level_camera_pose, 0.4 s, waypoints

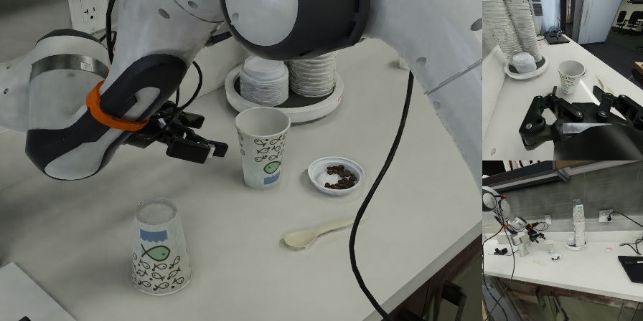R -44 589 902, 81 43 39, 44 -1 -90, 84. Camera 701, 0 58 82, 100 0 0
R489647476581543539544499410084

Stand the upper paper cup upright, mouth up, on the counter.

done
